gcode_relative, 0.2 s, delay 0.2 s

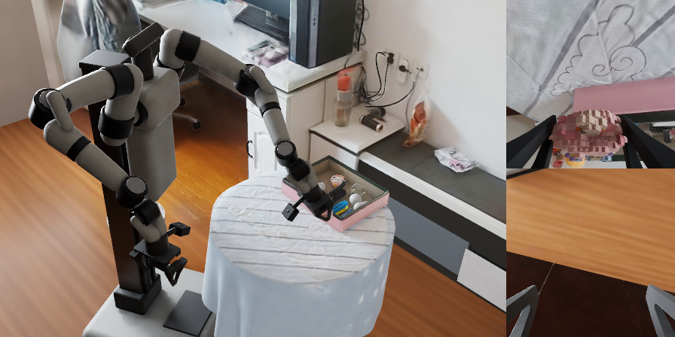R 247 -453 179, -1 0 -100, 98 -22 -1, 89. L 549 41 93, 28 30 -91, -74 68 0, 55. Camera 846 -1387 1249, -29 77 -56, 94 35 0

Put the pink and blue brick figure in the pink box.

T2 G91 G1 X-4.9 Y20.8 Z6.6 A-0.7 B-0.4 C5.4 S48.7
